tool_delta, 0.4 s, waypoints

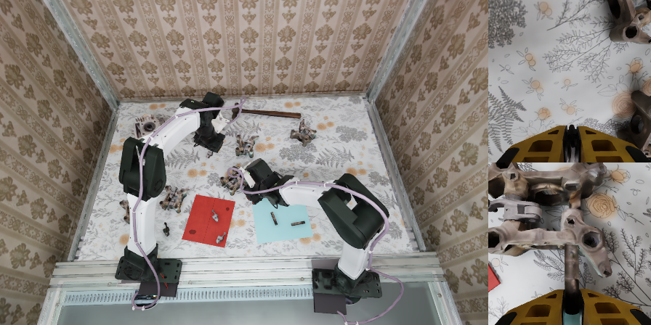R -1 909 445, -39 82 42, 73 0 68, 9. L -132 845 582, 9 99 14, 87 0 -50, 6. Camera 946, -2 85 52, 100 3 0

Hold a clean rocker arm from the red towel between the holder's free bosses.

R500500500500500503491 L500500500501501500494
